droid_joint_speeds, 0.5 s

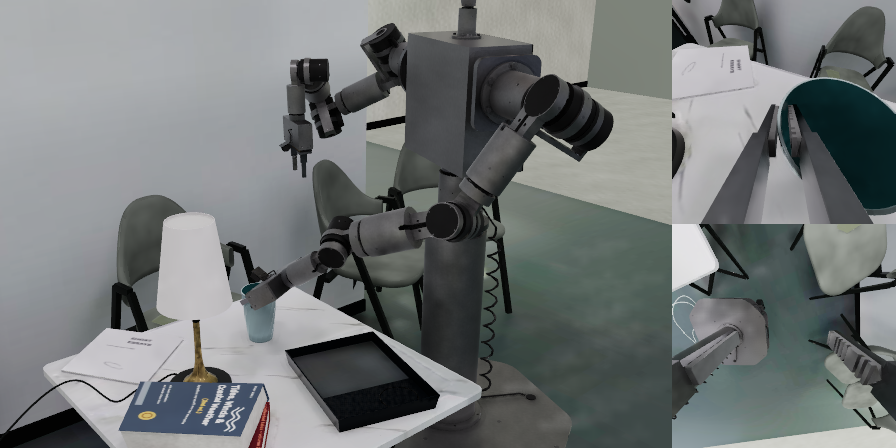R joints 144 -53 42 116 72 -117 -116, 292 -436 270, -3 1 -100, 1 -100 -1, 78. L joints -121 -101 144 -41 -42 15 21, 577 59 115, 50 -65 -57, -76 -65 7, 8. Camera 941 1681 905, -32 -88 -34, -94 34 0

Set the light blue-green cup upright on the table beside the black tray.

[0.00, 0.00, 0.00, 0.00, 0.00, 0.00, 0.00, 0.01, -0.02, 0.00, 0.01, 0.03, -0.06, -0.01, 0.05, 0.48]
